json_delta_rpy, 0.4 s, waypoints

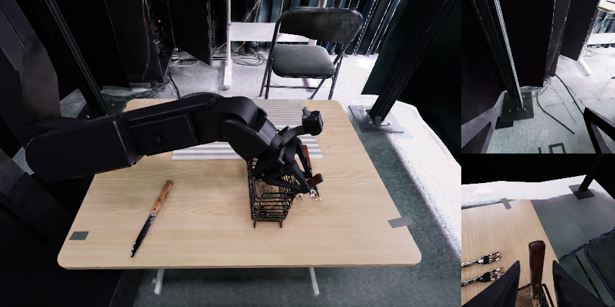R -32 -801 176, -25 -78 -57, -97 22 11, 36. L 554 223 186, 94 -1 -35, -1 -100 2, 99. Base. Camera -304 -689 534, 67 7 -74, 12 -99 2

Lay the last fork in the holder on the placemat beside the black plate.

{"right": {"position": {"x": -2.8, "y": -4.2, "z": -4.2}, "rotation": {"roll": 0.1, "pitch": 0.0, "yaw": -0.1}, "grip": 0.37}}
